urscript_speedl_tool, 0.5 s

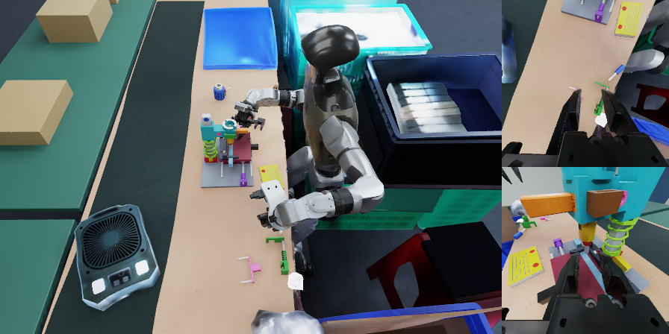R -54 857 804, -42 25 -87, -90 0 43, 27. L 49 777 433, -25 89 38, 92 10 37, 29. Camera 948, 0 79 61, 100 0 0

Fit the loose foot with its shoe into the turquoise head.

speedl(in_tool([0.000, 0.000, 0.000, 0.00, 0.00, 0.00]), a=5) # right
rq_move(169) # right
speedl(in_tool([-0.044, 0.030, 0.016, -0.12, -0.24, 0.20]), a=5) # left
rq_move(162) # left
